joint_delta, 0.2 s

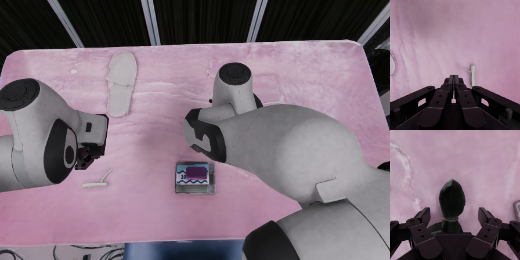R joints 27 28 -8 -122 8 150 75, 544 -75 38, 0 0 -100, -95 30 0, 74. L joints 28 -11 -24 -152 -7 142 53, 410 284 160, -1 0 -100, -100 -4 1, 1. Camera 216 -15 858, 37 4 -93, 5 -100 -2

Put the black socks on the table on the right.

R497518502520502496498496 L500500500500500500500499
